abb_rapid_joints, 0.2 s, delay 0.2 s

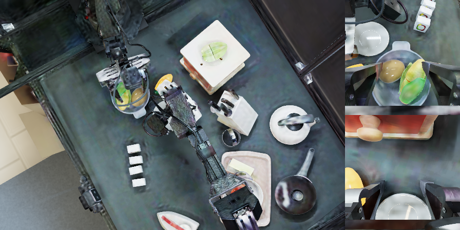R joints -3 52 -42 -10 73 -104, 64 116 14, 16 8 -98, 24 -97 -4, 61. L joints -13 -30 67 5 12 -17, -64 198 95, -15 -64 -76, -99 8 13, 61. Camera -90 -75 1296, 8 13 -99, 86 -50 0
T_ROB_R: MoveAbsJ [-2.5,52.4,-41.7,-9.6,73.1,-103.5], vmax, fine, tool0;
T_ROB_R: g_MoveTo 60.6;
T_ROB_L: MoveAbsJ [-13.4,-30.0,66.9,4.7,11.9,-16.9], vmax, fine, tool0;
T_ROB_L: g_MoveTo 60.6;

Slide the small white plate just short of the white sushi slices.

T_ROB_R: MoveAbsJ [-0.4,50.1,-37.5,-9.0,72.6,-103.0], vmax, fine, tool0;
